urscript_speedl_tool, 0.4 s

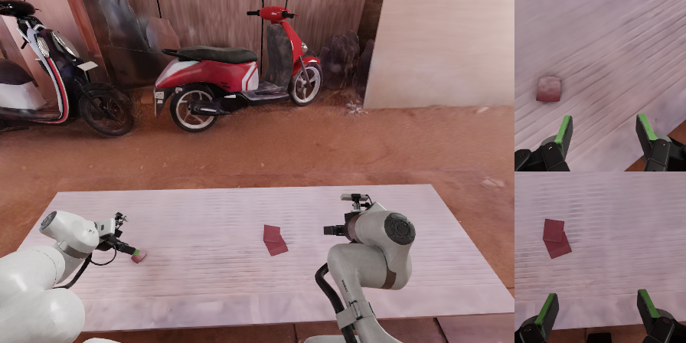R 314 745 448, -2 87 50, 100 1 2, 91. L -505 955 473, 37 91 18, 86 -26 -45, 75. Camera 1159, 2 71 70, 100 -2 0

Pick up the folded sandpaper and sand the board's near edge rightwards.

speedl(in_tool([0.000, 0.000, 0.000, 0.00, 0.00, 0.00]), a=5) # right
rq_move(1) # right
speedl(in_tool([-0.049, -0.093, 0.101, 0.11, 0.35, 0.24]), a=5) # left
rq_move(46) # left
